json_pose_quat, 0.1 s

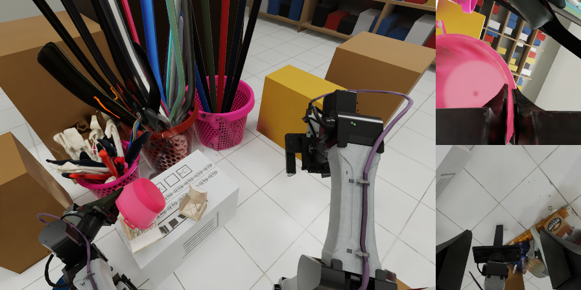R 271 -266 313, 48 -2 -88, -3 -100 1, 87. L 248 270 222, 98 -18 -2, 9 38 92, 4. Camera -96 -39 796, 69 3 -72, 3 -100 0
{"right": {"position": [0.271, -0.266, 0.313], "rotation": [0.007, 0.968, -0.012, 0.249], "gripper": 0.087}, "left": {"position": [0.248, 0.270, 0.222], "rotation": [0.616, 0.446, 0.559, 0.330], "gripper": 0.004}}

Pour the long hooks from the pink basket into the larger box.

{"left": {"position": [0.247, 0.272, 0.222], "rotation": [0.626, 0.439, 0.557, 0.323], "gripper": 0.000}}
